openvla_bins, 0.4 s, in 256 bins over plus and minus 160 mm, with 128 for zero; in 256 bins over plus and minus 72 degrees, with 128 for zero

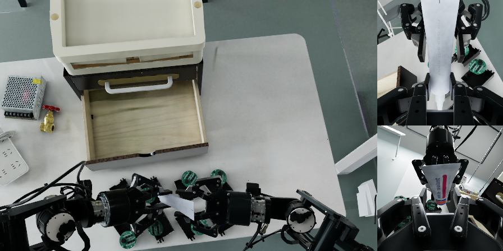R -21 179 866, -99 -6 12, 5 -99 -9, 50. L -53 174 888, 79 -2 61, -5 99 9, 29. Camera 1048, 0 -32 -95

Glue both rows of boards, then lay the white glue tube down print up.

128 128 129 128 128 129 58 128 128 128 128 128 128 52
